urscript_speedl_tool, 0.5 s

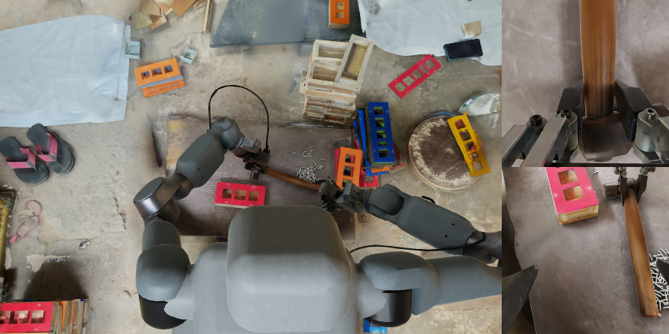R 193 1334 314, -64 73 23, 34 0 94, 101. L 52 1470 452, 47 87 -17, -35 0 -94, 26. Camera 1487, 0 95 30, 100 0 0

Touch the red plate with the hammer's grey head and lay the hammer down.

speedl(in_tool([0.000, 0.000, 0.000, 0.00, 0.00, 0.00]), a=5) # right
rq_move(0) # right
speedl(in_tool([0.037, 0.005, -0.064, 0.00, 0.00, -0.01]), a=5) # left
rq_move(255) # left
